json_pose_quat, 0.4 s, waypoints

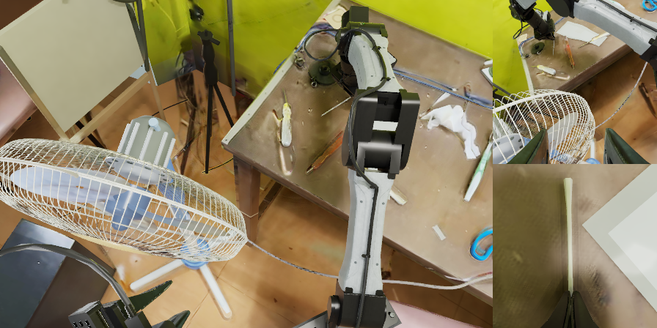R 456 -542 14, 7 -34 -94, -99 -17 -1, 2. L 111 17 327, 33 -83 -45, -90 -14 -41, 37. Camera 14 -34 796, 42 -20 -88, -42 -91 0
{"right": {"position": [0.456, -0.542, 0.014], "rotation": [0.110, 0.752, -0.635, 0.137], "gripper": 0.002}, "left": {"position": [0.111, 0.017, 0.327], "rotation": [0.183, 0.571, -0.630, 0.493], "gripper": 0.037}}

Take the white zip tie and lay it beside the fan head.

{"right": {"position": [0.443, -0.533, 0.041], "rotation": [0.105, 0.756, -0.633, 0.131], "gripper": 0.000}, "left": {"position": [0.111, 0.016, 0.332], "rotation": [0.162, 0.535, -0.653, 0.511], "gripper": 0.035}}
